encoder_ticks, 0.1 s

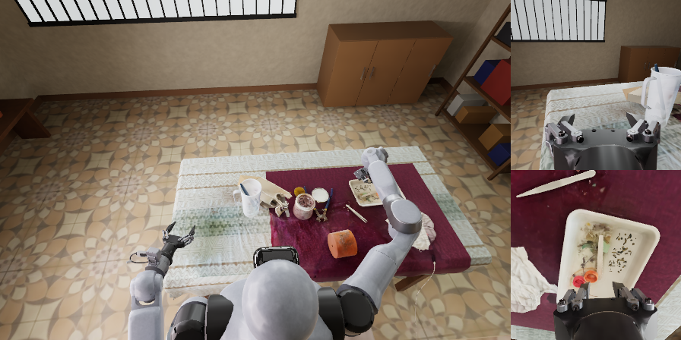R joints -149 -43 103 41 -19 17 -72, 624 -635 84, 14 -42 -90, 95 32 0, 40. L joints 100 -62 -72 -135 -41 35 22, 413 324 191, 91 -28 -29, -28 -96 4, 90. Camera -116 49 1173, 63 -4 -77, -7 -100 -1
350,1557,3222,2518,1828,2246,1227,40,3187,1340,1228,515,1582,2446,2304,90

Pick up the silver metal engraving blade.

316,1545,3221,2509,1831,2218,1250,24,3187,1340,1228,515,1582,2446,2304,90
